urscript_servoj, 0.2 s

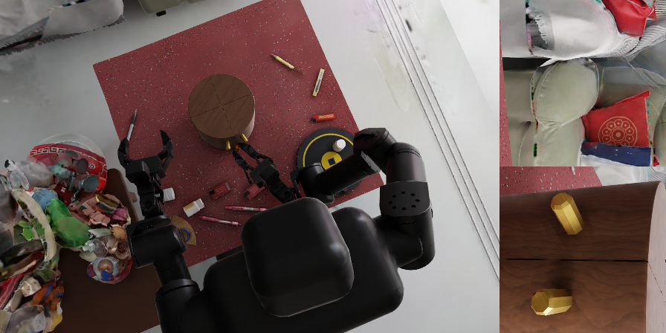R joints -41 -30 117 -89 -45 -34 -63, 360 -9 93, 90 36 -26, 37 -93 0, 18. L joints 19 10 4 -136 9 38 -6, 476 222 272, 95 -17 -27, -17 -99 1, 94. Camera 138 42 1349, 12 -5 -99, -38 -92 0
servoj([-0.7119, -0.5192, 2.0448, -1.5540, -0.7780, -0.5987, -1.1010]) # right
rq_move(207) # right
servoj([0.3345, 0.1768, 0.0631, -2.3821, 0.1624, 0.6716, -0.0978]) # left
rq_move(0) # left

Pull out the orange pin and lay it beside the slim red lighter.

servoj([-0.7145, -0.5203, 2.0439, -1.5534, -0.7822, -0.5985, -1.0963]) # right
rq_move(255) # right
